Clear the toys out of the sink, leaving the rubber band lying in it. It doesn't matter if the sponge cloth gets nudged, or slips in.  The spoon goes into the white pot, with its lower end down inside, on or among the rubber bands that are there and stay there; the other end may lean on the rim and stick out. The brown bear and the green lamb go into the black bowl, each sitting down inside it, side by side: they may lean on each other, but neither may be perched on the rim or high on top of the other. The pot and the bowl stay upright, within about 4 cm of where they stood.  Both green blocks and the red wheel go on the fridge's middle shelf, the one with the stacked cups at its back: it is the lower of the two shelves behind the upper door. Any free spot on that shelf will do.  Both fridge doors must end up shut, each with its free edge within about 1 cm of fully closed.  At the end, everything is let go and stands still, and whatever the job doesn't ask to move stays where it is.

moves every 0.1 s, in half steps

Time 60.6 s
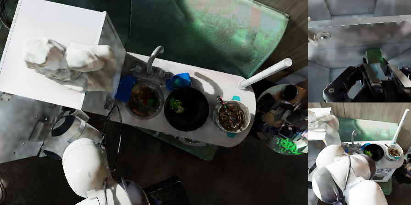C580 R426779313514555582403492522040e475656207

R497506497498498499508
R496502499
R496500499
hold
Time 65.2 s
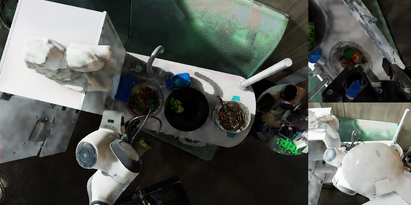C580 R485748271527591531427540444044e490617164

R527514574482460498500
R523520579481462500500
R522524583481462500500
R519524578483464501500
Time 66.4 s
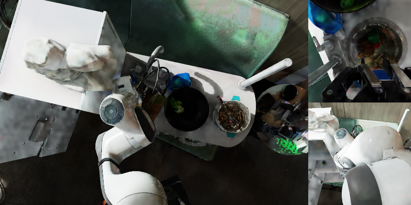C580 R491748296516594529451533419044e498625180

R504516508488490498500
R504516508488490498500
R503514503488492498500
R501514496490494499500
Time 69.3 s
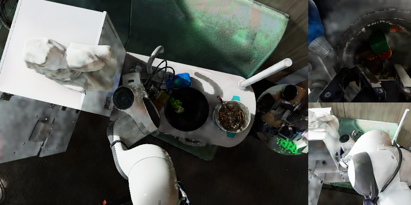C580 R495771302515597521442526423055e503640196

R498506514507502498500
R498504512507502498500
R499504510507502498500
R498506508506502500460
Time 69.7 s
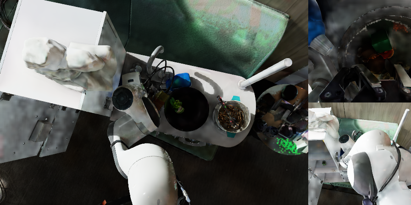C580 R495771303515596523442528424053e502640197

R499504504504502501460
R499504502502500501460
R500502500500500500460
R501502498500500500460
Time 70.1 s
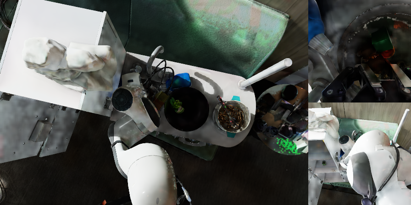C580 R494772304515596524441529424043e502640197

R501500498500500500460
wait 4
R498470493
R495440488
R503396478498496499490
R509360465494492500490
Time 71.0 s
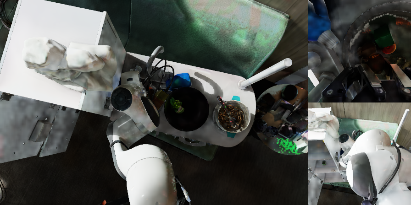C580 R494768305515595526441530425043e502639196

R524340445489486496490
R536334432485480495490
R539338422483478495490
R538346420480476496490
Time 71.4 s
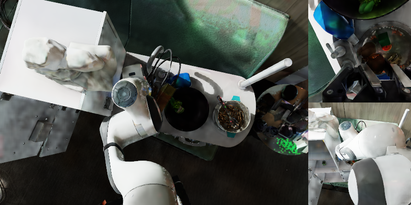C580 R499743302514596524447527420043e501628183

R531370424482478496490
R522394431484480497490
R509434444488486498490
R499468456490490499490
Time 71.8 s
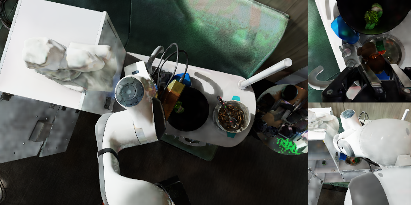C580 R504728297515597521453525416043e499621173

R493488462491492501490
R491498468491494501490
R493496470493494502490
R493494475493494502490
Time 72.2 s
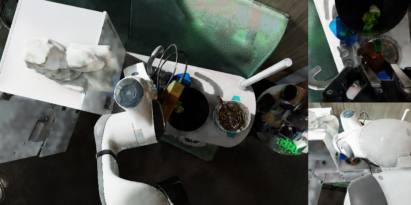C580 R503728295514597519454524415043e498621172

R495492477495496503490
R497490482
R499492489
R499496496
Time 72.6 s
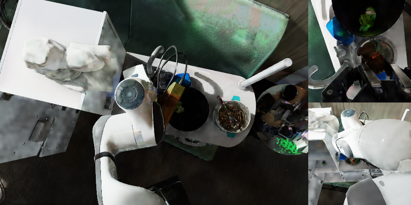C580 R503727292513597518455522413043e498620170

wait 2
R501504504
R501502504
R501502504
R501502504
R499502504
R499502504
R499502504
R525500495496494499490
R549498484490488497490
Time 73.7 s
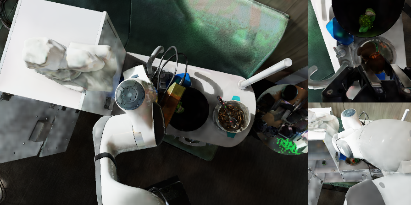C580 R503727292514598518455522413043e497619170

R576498474487482496490
R590494468485480495490
R591488466485480495490
R589484465483480493490
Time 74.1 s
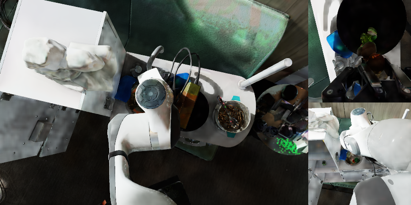C580 R517728287514598511465515408043e500619169

R587482463483478493490
R582482465483478493490
R582498465482476492490
R582514467480474491490
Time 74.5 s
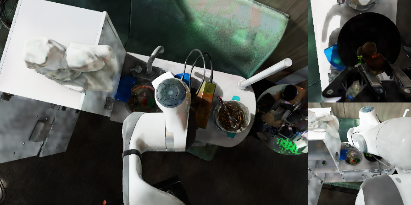C580 R529727281516599504476508403043e502619168

R574524471482474492490
R558548483482476492490
R542564494483478493490
R529570501485480493490
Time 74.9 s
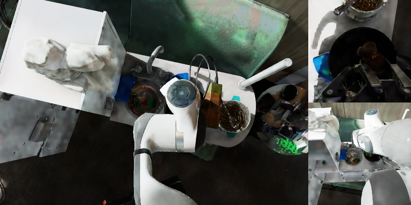C580 R537732277518598499486501401043e505620169

R521560507487484494490
R517550512492488493490
R516538516495490494490
R516532516497492495490
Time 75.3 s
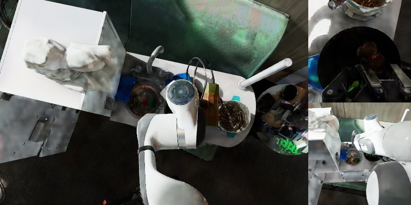C580 R538741276519598494492495400043e508623174

R514526517497492495490
R513522519500494494490
R513522519502494494490
R513522519502496494490
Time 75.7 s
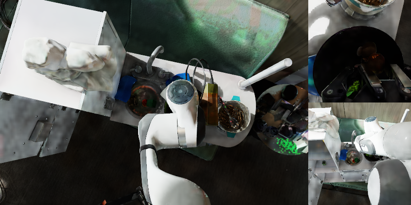C580 R539744275520598492494494400043e509625175

R513522519504496495490
R511522518504498495490
R509516518
R507512517
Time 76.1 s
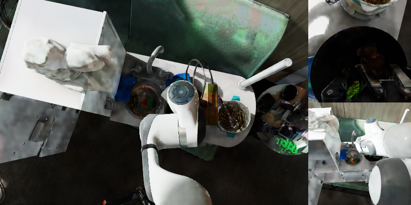C580 R540746276519598493494494400043e510625176

R507506517
R507504517504498495490
R507504517504498495515
R508504515504498495515
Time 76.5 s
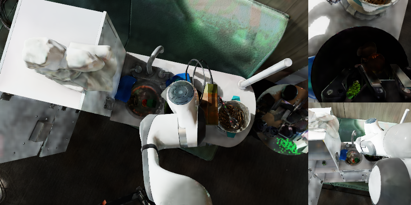C580 R540747276520598493495494400046e510626177

R506504513501500496515
R505504510501502496509
R502502507
R501502504
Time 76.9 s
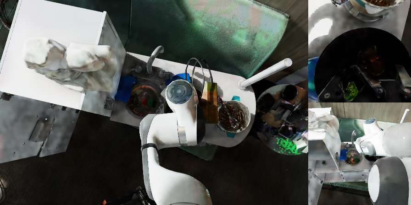C580 R540747278522597494495495400058e510626177

hold
hold
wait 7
R496470499
R489440501
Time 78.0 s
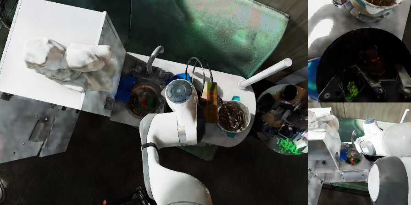C580 R541747278522597494494496400058e510626177

R473404504499502502500
R455374502499502502500
R431394507501506504500
R413424510503508505500
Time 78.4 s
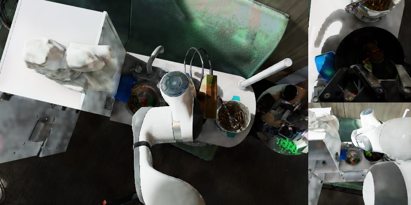C580 R536733282523597497492498400058e506623175

R404460511504512508500
R401486515503514509500
R401498515503516509500
R404500518503518509500
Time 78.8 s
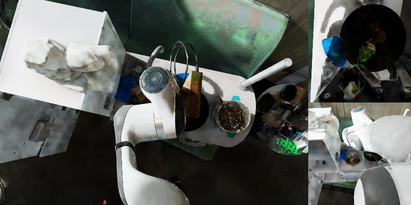C580 R522730286521598499486502401058e503622174

R407514521506518508500
R408528525505520510500
R412540526505520510500
R424558526507518511490
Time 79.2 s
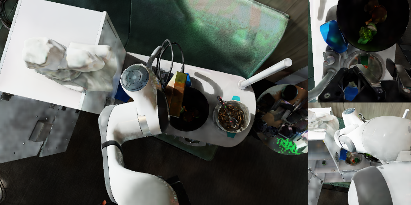C580 R509733289518598501477505403057e501624177

R440564523508516509490
R456564520508514507492
R469558513507512504500
R479544508505508504500
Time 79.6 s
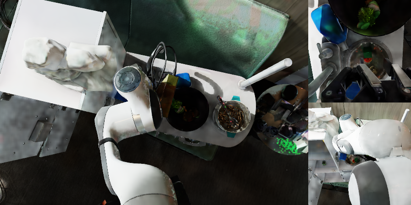C580 R502741292515599503471507405048e501626181

R484536503503506503500
R487528502
R489524501502504501500
R489522501
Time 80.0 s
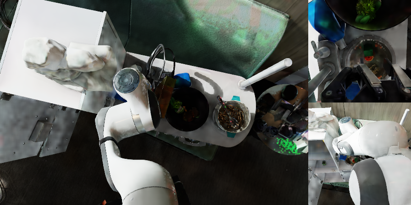C580 R500746293514599503468508406048e502628184

R489520501504504501500
R489520501
R490520499
R492518498502502501500
